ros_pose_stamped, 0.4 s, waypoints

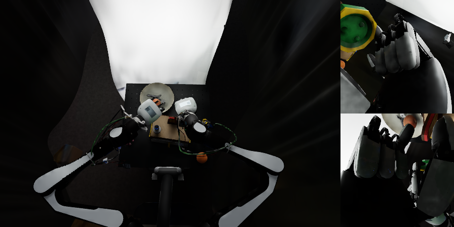R 436 -46 171, -4 46 -89, -100 -7 1, 31, tips 40 99 68, 43 46 77, 23 76 1, 39 72 -12, 53 71 -25. L 442 103 192, 5 -30 -95, 67 -70 25, 65, tips 31 -117 78, 35 -29 88, 15 -76 10, 30 -76 -4, 44 -76 -15. Camera 64 6 1184, 37 0 -93, 3 -100 1
right_pose: {position: {x: 0.4357, y: -0.0462, z: 0.1711}, orientation: {x: -0.711, y: 0.662, z: 0.177, w: 0.158}}
right_gripper: {position: 0.0312}
right_thumb: {thumb_x: 0.0404, thumb_y: 0.0993, thumb_z: 0.0684}
right_index: {index_x: 0.0434, index_y: 0.0461, index_z: 0.0771}
right_middle: {middle_x: 0.0231, middle_y: 0.0758, middle_z: 0.0005}
right_ring: {ring_x: 0.0388, ring_y: 0.0722, ring_z: -0.0118}
right_little: {little_x: 0.0532, little_y: 0.0711, little_z: -0.0249}
left_pose: {position: {x: 0.4421, y: 0.1027, z: 0.1922}, orientation: {x: 0.921, y: 0.360, z: -0.033, w: 0.148}}
left_gripper: {position: 0.0649}
left_thumb: {thumb_x: 0.0313, thumb_y: -0.1173, thumb_z: 0.0777}
left_index: {index_x: 0.0347, index_y: -0.0295, index_z: 0.0875}
left_middle: {middle_x: 0.0148, middle_y: -0.0764, middle_z: 0.0099}
left_ring: {ring_x: 0.0304, ring_y: -0.0762, ring_z: -0.0038}
left_little: {little_x: 0.0439, little_y: -0.0764, little_z: -0.0148}

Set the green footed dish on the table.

right_pose: {position: {x: 0.4451, y: -0.0068, z: 0.1690}, orientation: {x: -0.676, y: 0.727, z: 0.087, w: 0.084}}
right_gripper: {position: 0.0393}
right_thumb: {thumb_x: 0.0403, thumb_y: 0.0998, thumb_z: 0.0685}
left_pose: {position: {x: 0.4884, y: 0.2044, z: 0.1607}, orientation: {x: 0.909, y: 0.398, z: -0.021, w: 0.121}}
left_gripper: {position: 0.0206}
